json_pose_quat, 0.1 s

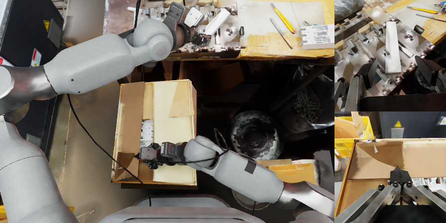R 240 172 -98, 5 76 -65, 100 -7 0, 0. L 629 -71 130, 54 -45 -71, -63 -78 2, 66. Camera 134 4 846, 29 5 -96, 1 -100 -5
{"right": {"position": [0.240, 0.172, -0.098], "rotation": [0.285, -0.664, -0.621, -0.303], "gripper": 0.000}, "left": {"position": [0.629, -0.071, 0.130], "rotation": [0.136, 0.874, -0.303, 0.355], "gripper": 0.066}}

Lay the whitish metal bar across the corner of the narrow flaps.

{"right": {"rotation": [0.285, -0.665, -0.621, -0.302]}, "left": {"position": [0.636, -0.077, 0.136], "rotation": [0.132, 0.871, -0.307, 0.359], "gripper": 0.067}}
